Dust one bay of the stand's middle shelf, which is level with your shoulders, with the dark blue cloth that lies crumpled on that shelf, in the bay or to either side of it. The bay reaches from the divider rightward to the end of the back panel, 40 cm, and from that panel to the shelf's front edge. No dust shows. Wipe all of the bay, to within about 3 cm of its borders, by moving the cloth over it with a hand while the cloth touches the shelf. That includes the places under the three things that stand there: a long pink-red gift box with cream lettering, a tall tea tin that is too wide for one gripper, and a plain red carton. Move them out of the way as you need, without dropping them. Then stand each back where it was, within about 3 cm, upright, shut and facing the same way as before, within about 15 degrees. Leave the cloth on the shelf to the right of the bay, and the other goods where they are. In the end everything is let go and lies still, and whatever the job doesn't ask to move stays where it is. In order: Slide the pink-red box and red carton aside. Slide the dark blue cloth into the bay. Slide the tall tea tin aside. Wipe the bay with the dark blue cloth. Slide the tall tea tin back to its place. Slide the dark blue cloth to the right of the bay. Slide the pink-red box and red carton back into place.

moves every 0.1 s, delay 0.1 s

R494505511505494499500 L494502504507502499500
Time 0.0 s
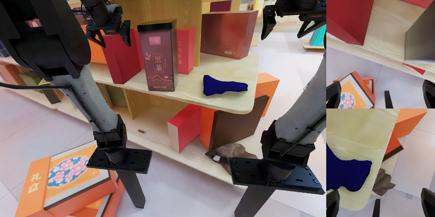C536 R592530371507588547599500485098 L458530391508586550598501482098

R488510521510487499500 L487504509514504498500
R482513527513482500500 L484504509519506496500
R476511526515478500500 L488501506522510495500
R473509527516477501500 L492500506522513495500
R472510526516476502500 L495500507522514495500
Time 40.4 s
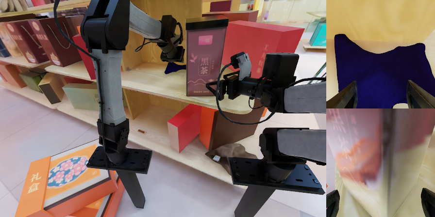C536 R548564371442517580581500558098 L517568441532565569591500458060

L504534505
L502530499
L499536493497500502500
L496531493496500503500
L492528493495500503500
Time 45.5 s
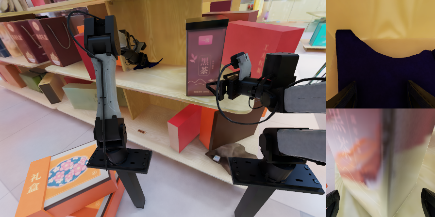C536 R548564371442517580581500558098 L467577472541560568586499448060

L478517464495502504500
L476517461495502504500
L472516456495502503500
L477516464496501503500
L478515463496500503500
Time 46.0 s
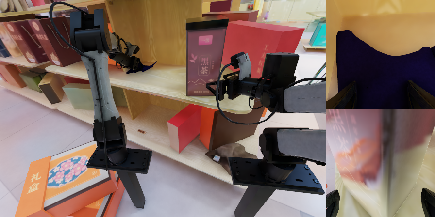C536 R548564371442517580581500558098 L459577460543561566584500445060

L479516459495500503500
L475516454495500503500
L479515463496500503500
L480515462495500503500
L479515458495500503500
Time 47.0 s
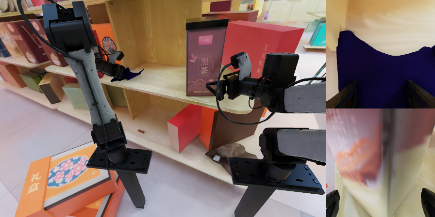C536 R548564371442517580581500558098 L442577436546560566582501443060

L480516461494499504500
L490515472495499504500
L499515479495498504500
L514515475494497503500
L527516471494497503500
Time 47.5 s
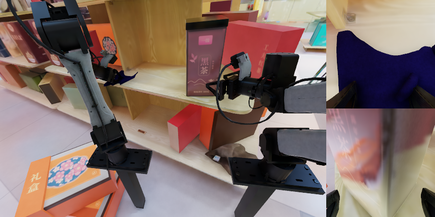C536 R548564371442517580581500558098 L437577427546560566581501442060

L526516473493496502500
L533517474491496502500
L538517474491496501500
L539517474492496501500
L536517491492496500500
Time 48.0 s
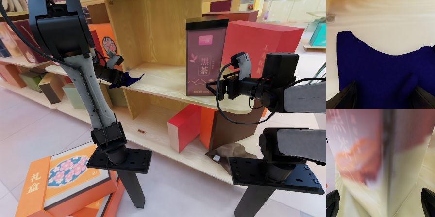C536 R548564371442517580581500558098 L448577419544560567582504443060

L532517508492496500500
L530516518492496500500
L526516525492495500500
L523515529492494501500
L522515532493494501500
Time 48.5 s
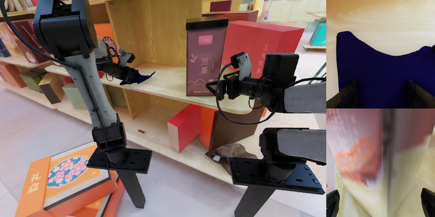C536 R548564371442517580581500558098 L459577425546560566581502441060

L515515522493494502500
L515515523493494502500
L517514526493494502500
L521514532494494501500
L517514522494494501500
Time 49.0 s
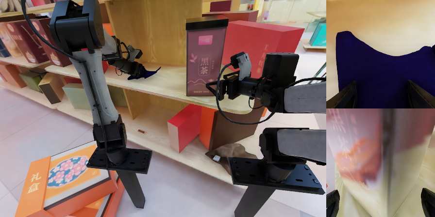C536 R548564371442517580581500558098 L467577440546561565581502441060

L517514523494494501500
L520514527494495501500
L524513533494495501500
L519512523494496501500
L519512522495496501500
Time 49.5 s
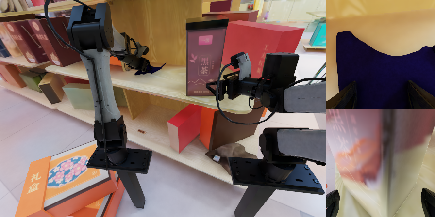C536 R548564371442517580581500558098 L474577454545561566582502442060

L521511526495496501500
L525511532495496501500
L521511523495496500500
L527511507496496500500
L534512494495495500500
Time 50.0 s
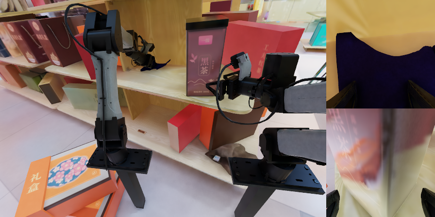C536 R548564371442517580581500558098 L480578465544561566582502443060

L545513484495496500500
L554514475495498500500
L547515475495500499500
L547515468494502499500
L542516464494501499500
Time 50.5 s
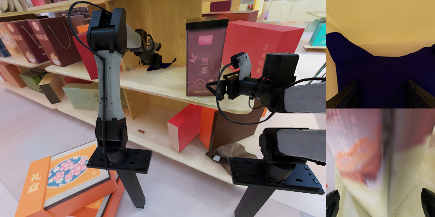C536 R548564371442517580581500558098 L489577464539561569586504448060

L525516454493501499500
L509517448493501500500
L494517446493500500500
L494516458493500500500
L490516458493500500500
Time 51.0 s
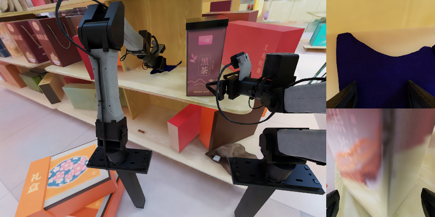C536 R548564371442517580581500558098 L495577452540560569585503447060

L486517455494500500500
L480517448493500501500
L484517458494500501500
L483517459494500501500
L481517455494500501500
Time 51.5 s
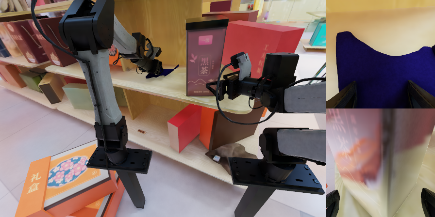C536 R548564371442517580581500558098 L490577438541561568585502447060

L478517449494500502500
L483517458494500502500
L483517458494500502500
L481517454494501502500
L478517448494500502500
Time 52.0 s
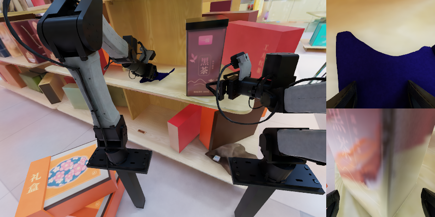C536 R548564371442517580581500558098 L483577426542560568585502447060

L484517457494500502500
L485517457494501501500
L484517453494501501500
L482517447494500501500
L502517452495500502500
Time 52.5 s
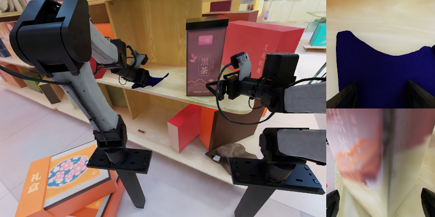C536 R548564371442517580581500558098 L475577412541561568585501447060

L520517459495501501500
L528517465494500501500
L521517473493499500500
L516517477493497500500
L515517478493497500500
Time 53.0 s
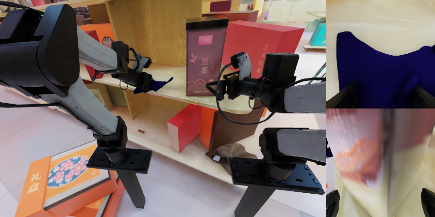C536 R548564371442517580581500558098 L480577402542561567584503445060

L517517476494498500500
L515517477494498500500
L512517479494498500500
L510518480494498500500
L510518481494498500500
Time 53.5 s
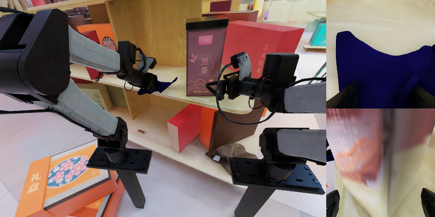C536 R548564371442517580581500558098 L485577399541561568584503446060

L510518480493499500500
L510518480493499500500
L508518481494499500500
L506517483495500500500
L503518483494500500500
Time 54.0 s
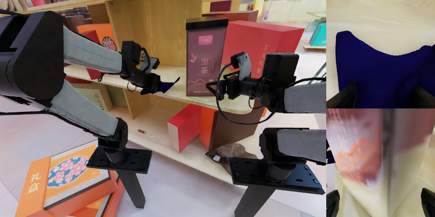C536 R548564371442517580581500558098 L488577398540562568585503447060

L503518484494500500500
L503518484494500500500
L503518484494500500500
L503518484494501500500
L503518484494501500500
L503518484494501500500
L511518479494501500500
L519518473494502500500
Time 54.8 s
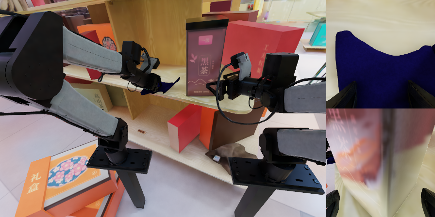C536 R548564371442517580581500558098 L489577397540562568585503448060

L520518481494502500500
L514518493494501500500
L512515506495499500500
L514515512495499500500
L517514519495499501500
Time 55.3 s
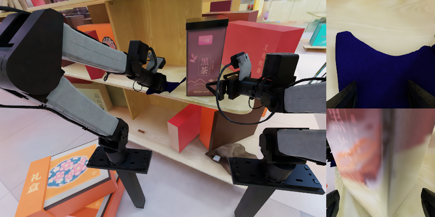C536 R548564371442517580581500558098 L496577399543561567583502445060

L517514524494498501500
L512514515495498501500
L512514516495497501500
L514516518494497502500
L516513520495497501500
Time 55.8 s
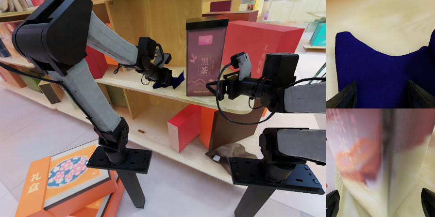C536 R548564371442517580581500558098 L502577411544561566583501444060

L517514522495497501500
L517516523494496502500
L516516521494496502500
L517515522495496501500
L518514524495496501500
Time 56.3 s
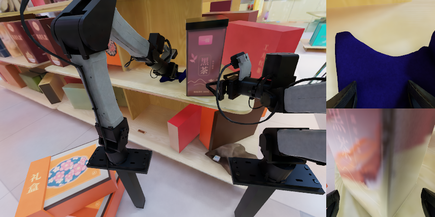C536 R548564371442517580581500558098 L510577425543561567583501445060

L517514521495496501500
L519514521495495502500
L521513523495495502500
L520513522495495501500
L520513523495495501500
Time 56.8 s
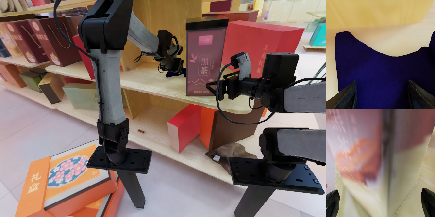C536 R548564371442517580581500558098 L518577439542561568585501447060

L521513524495494501500
L519513518496495501500
L513510509497496500500
L509507503497498500500
L509486503
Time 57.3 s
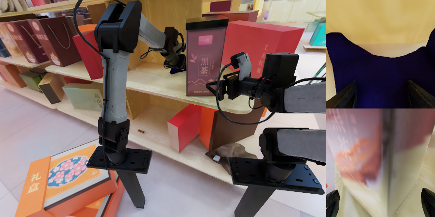C536 R548564371442517580581500558098 L522577447538564567587500450060

L510465505
L498455494
L488447484505499497500
L489450484506499496500
L493452489507499495500
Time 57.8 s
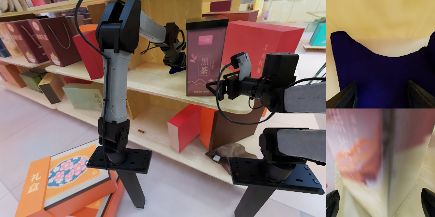C536 R548564371442517580581500558098 L520575444535571562587500451060

L498461495507499495500
L500471495505500496500
L500472494505500496500
L501472494505500496500
L501473495505500496500
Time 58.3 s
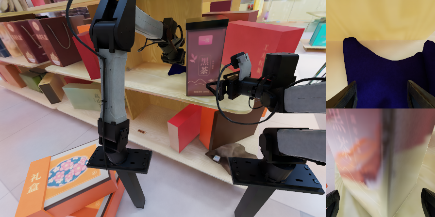C536 R548564371442517580581500558098 L519570443535569563587501451060

L502477497504500497500
L502487498502500498500
L503497499
L502501500
hold
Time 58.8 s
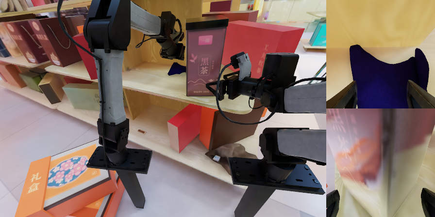C536 R548564371442517580581500558098 L518564443536565566587501451060

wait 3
L487496497501499499500
L473491494503498498500
L463486491504498498500
L457479493506498498500
L459479492507499498500
L461483491506500499500
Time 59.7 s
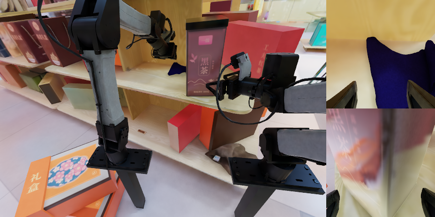C536 R548564371442517580581500558098 L507560440536562570590499455060

R498500503501498500500 L462486490505501500500
R496501506501497500500 L461486490505501500500
R495503507499496500500 L462485490506501500500
R494503506499495500500 L462485489506501500500
R493497507502494499500 L463486489506501500500
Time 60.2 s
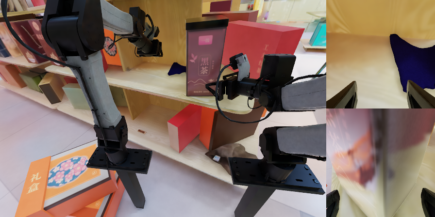C536 R548566373442518580581501559098 L489554436534557574591498459060

R492494508503493499500 L463488488506501500500
R492492509503493499500 L463490487506500500538
R491491509504493499500 L464490487507500500538
R491490509504493499500 L464490487507500500517
R484491509504495499500 L464492486507499499500
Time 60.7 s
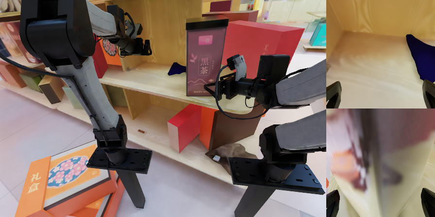C536 R548568375439519577579502562098 L474549431532552579593498464098

R478491508504497499500 L464493485507499499500
R477490510504500499500 L465494484507499500500
R479491512503503500500 L465494483507498500500
R478492513502503501500 L465495483507498500500
R479492513502504501500 L465496483507498500500
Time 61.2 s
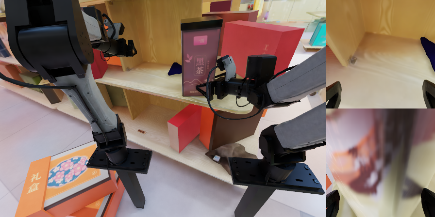C536 R540569377437519575576500565098 L456545425527543586596498471098

R479493513501505501500 L465496483507498500500
R479493513501505501500 L466497482507498500500
R480492514501505501500 L467496482507498500500
R479492514501506502500 L466496483507498500500
R479492514502506502500 L466496484507498500500
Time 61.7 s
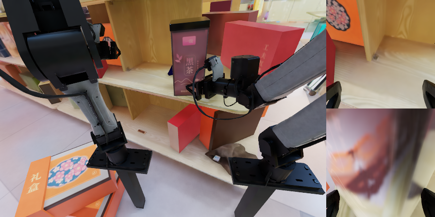C536 R530569380440520577579499562098 L437542417518533593598498481098

R479492514502506502500 L467497484507498500500
R478492514502506502500 L466497491508497500500
R475492514501506502500 L464497497509496500500
R478492513501505502500 L471501501506496499500
R478491513502505502500 L471510511504494496500
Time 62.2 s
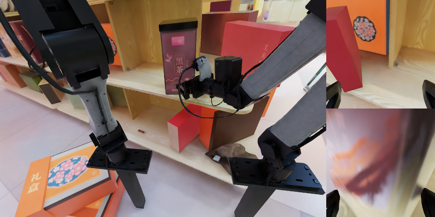C536 R522569383444520580582499558098 L422536413510520597599503489098

R478492513502505502500 L469511520505492495500
R477492512502505502500 L467512522505490494500
R478492512502505502500 L465515523504488493500
R479492511502504502500 L466513524504487494500
R481492510502503502500 L469513523503488495500
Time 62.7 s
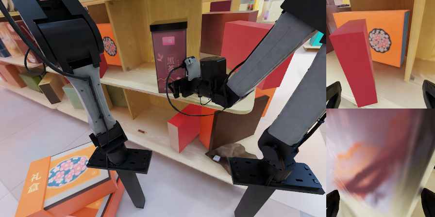C536 R513569387448520583585498553098 L410535420502506600600504498098

R483492508502503502500 L473509521502489496500
R485492506501502502500 L479503519503491497500
R484492506501502502500 L485498515502493499500
R483492507502501502500 L489496510502495500500
R483493507 L492495508501497501500
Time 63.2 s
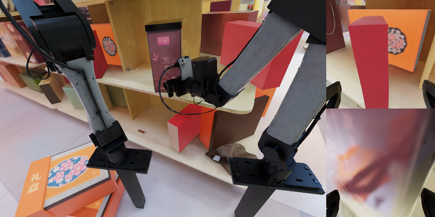C536 R509569389451520585587498550098 L404539425493504600600499507098

R484494506501501502500 L493496508
R484494505 L494496508
R483493504 L494498507
R484494504 L496499505
R486494503 L497499503
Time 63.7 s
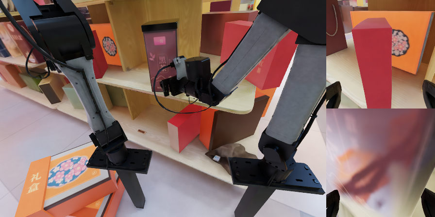C536 R506569390454519587588498548098 L402538426491503600600500509098

R489494502 L499499502
R490495502
R490495501
R490495501
R490495501
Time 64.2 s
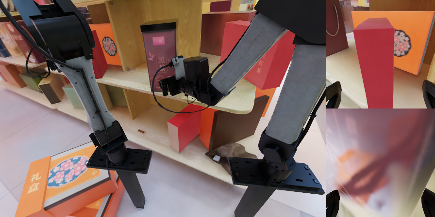C536 R505569391454519587588498547098 L401538427490503599599500510098

R492495501
R494496500
R496497500
R497499500
R498499499
